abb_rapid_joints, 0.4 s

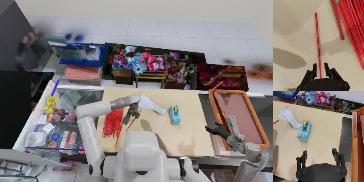R joints -68 44 106 -122 48 60 70, 250 -454 254, 75 27 -60, 33 -94 0, 72. L joints -110 24 112 -93 3 -55 -66, 396 51 47, 1 0 -100, 53 85 0, 22. Camera -90 37 1126, 57 0 -82, 2 -100 1
T_ROB_R: MoveAbsJ [-67.7,44.4,106.1,-121.6,47.7,59.8,70.4], vmax, fine, tool0;
T_ROB_R: g_MoveTo 72.4;
T_ROB_L: MoveAbsJ [-109.7,23.8,111.7,-92.7,3.2,-54.5,-65.7], vmax, fine, tool0;
T_ROB_L: g_MoveTo 21.6;

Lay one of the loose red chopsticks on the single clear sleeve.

T_ROB_L: MoveAbsJ [-109.7,22.4,115.7,-92.8,7.6,-53.0,-59.4], vmax, fine, tool0;
T_ROB_L: g_MoveTo 20.3;
